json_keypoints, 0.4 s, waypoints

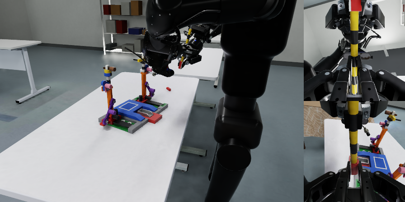R 275 -82 218, 22 87 -43, 97 -15 20, 16. L 257 -67 307, -15 -99 -1, 97 -15 21, 11. Camera 28 912 470, 34 -85 -40, -93 -37 0
{"right": {"points": [247.8, -187.2, 270.2, 257.2, -79.8, 214.5, 292.4, -85.2, 222.0]}, "left": {"points": [275.5, 51.6, 308.6, 272.0, -69.3, 310.0, 242.5, -64.6, 303.7]}}

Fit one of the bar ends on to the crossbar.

{"right": {"points": [247.7, -187.6, 270.2, 248.2, -79.4, 211.3, 302.3, -88.0, 222.6]}, "left": {"points": [275.7, 51.2, 308.7, 267.0, -69.0, 308.8, 247.7, -65.9, 304.6]}}
